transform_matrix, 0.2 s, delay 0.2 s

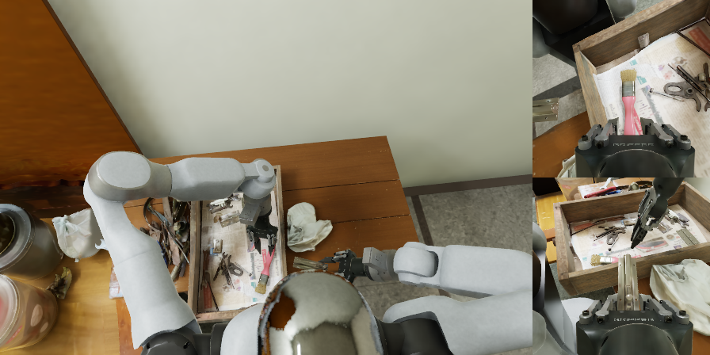R 210 -116 130, 19 64 -75, 96 -29 -1, 32. L 276 41 82, -45 -6 -89, 32 92 -22, 33. Camera -1 56 1182, 44 -3 -90, -6 -100 0
right matrix: 0.220 0.957 0.189 0.210 0.712 -0.289 0.639 -0.116 0.666 -0.006 -0.745 0.130; gripper: 0.032
left matrix: -0.836 0.320 -0.447 0.276 0.385 0.921 -0.060 0.041 0.392 -0.222 -0.893 0.082; gripper: 0.033

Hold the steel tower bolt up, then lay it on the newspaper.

right matrix: 0.219 0.957 0.189 0.210 0.711 -0.289 0.641 -0.116 0.668 -0.006 -0.744 0.130; gripper: 0.000
left matrix: -0.829 0.315 -0.462 0.261 0.385 0.921 -0.062 0.038 0.406 -0.230 -0.885 0.051
